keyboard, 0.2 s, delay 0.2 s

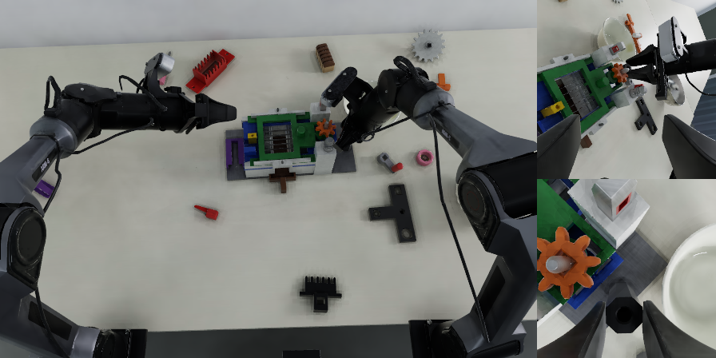R 153 742 433, -19 95 23, 67 -5 74, 26. L -98 612 389, 84 48 25, 54 -74 -40, 60. Camera 830, -2 92 40, 100 2 0

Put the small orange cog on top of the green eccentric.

R> a3 s4 e1 x26 L> x1
